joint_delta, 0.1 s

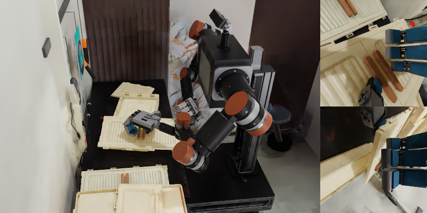R joints 117 -91 -13 63 -128 -59 -73, 237 31 144, 82 10 -56, -49 -37 -79, 0, tips -98 -70 133, -89 -96 125, -49 -85 86, -25 -100 81. L joints -134 -77 -8 99 46 -45 97, 448 85 150, 16 -3 -99, 98 -9 17, 21, tips -99 65 136, -100 116 135, -60 109 119, -32 119 108. Camera 501 1559 1322, -9 -82 -56, -99 11 0

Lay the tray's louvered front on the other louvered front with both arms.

R520500498508504523512500t500500500i500499501m500500499r500500500 L513516495512520491484498t500501499i500500500m500500500r500500500
